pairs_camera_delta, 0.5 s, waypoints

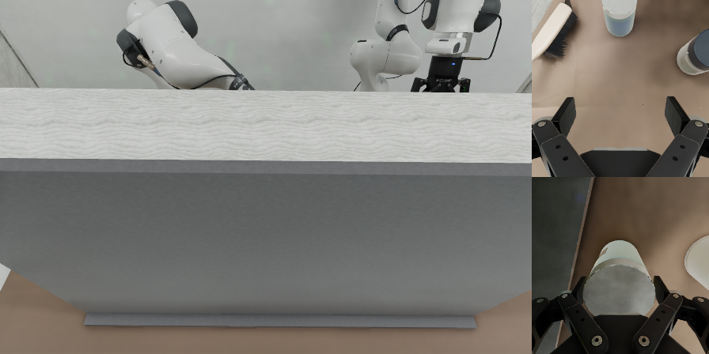R -15 135 896, -1 60 80, -33 -76 56, 87. L 477 -173 897, -1 91 42, -100 -1 0, 88. Camera 879, 1 -60 -80

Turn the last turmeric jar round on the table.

R: position x=+0 y=+0 z=-1 rotation rx=-0.1 ry=+0.0 rz=+0.0 grip=-41 | L: position x=+0 y=+0 z=+0
